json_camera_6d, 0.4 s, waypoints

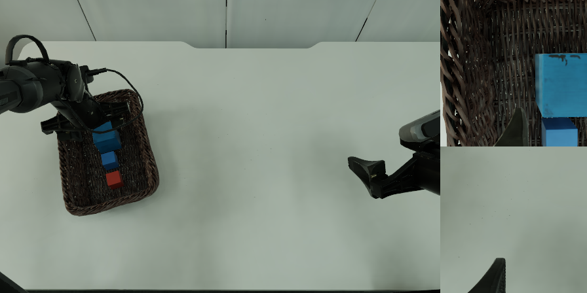R 259 8 492, -33 -27 91, 90 -37 22, 99. L -267 -36 672, -8 29 95, 95 -27 16, 76. Camera 672, 0 -49 -87
{"right": {"position": [0.259, 0.008, 0.492], "rotation": [-0.276, -0.889, -0.365, 0.904, -0.369, 0.216], "gripper": 0.099}, "left": {"position": [-0.267, -0.036, 0.672], "rotation": [-0.301, -0.918, 0.259, 0.951, -0.267, 0.157], "gripper": 0.076}}

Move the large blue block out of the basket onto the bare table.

{"right": {"position": [0.259, 0.008, 0.492], "rotation": [-0.275, -0.890, -0.365, 0.905, -0.368, 0.215], "gripper": 0.099}, "left": {"position": [-0.265, -0.040, 0.675], "rotation": [-0.290, -0.926, 0.242, 0.954, -0.258, 0.156], "gripper": 0.076}}
